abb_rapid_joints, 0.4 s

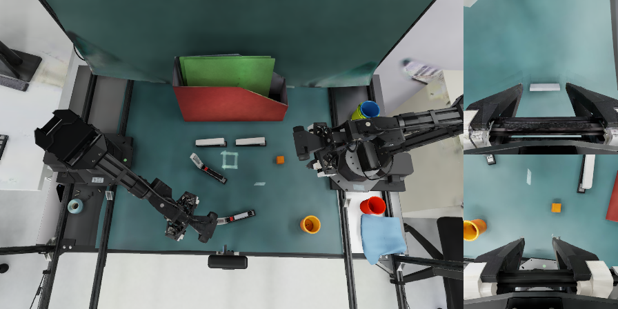R joints 9 -36 41 -1 70 1, -29 -241 204, -3 26 -97, 99 14 1, 41. L joints -33 16 23 1 50 -13, -205 150 29, 0 0 -100, -93 36 0, 64. Camera -268 -2 975, 30 -1 -95, 2 -100 1
T_ROB_R: MoveAbsJ [9.2,-35.8,41.2,-1.2,69.8,1.1], vmax, fine, tool0;
T_ROB_R: g_MoveTo 40.9;
T_ROB_L: MoveAbsJ [-33.1,16.1,22.8,0.6,50.4,-12.7], vmax, fine, tool0;
T_ROB_L: g_MoveTo 64.4;

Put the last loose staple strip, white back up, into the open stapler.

T_ROB_R: g_MoveTo 42.2;
T_ROB_L: MoveAbsJ [-33.2,16.4,23.3,0.7,50.4,-12.4], vmax, fine, tool0;
T_ROB_L: g_MoveTo 64.0;
